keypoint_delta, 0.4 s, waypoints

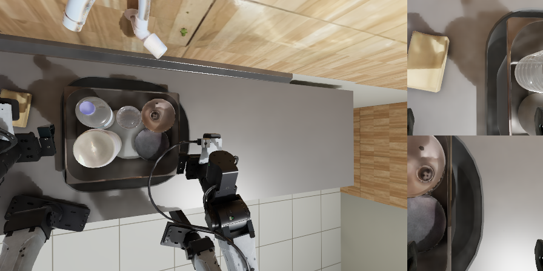R 193 572 -46, 1 86 51, 100 -2 1, 98. L -229 572 16, 3 87 50, 100 -5 3, 97. Camera 719, 35 94 0, 94 -35 0

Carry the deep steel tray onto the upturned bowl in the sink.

R500487500484485513493498514 L500493502509492509500495512
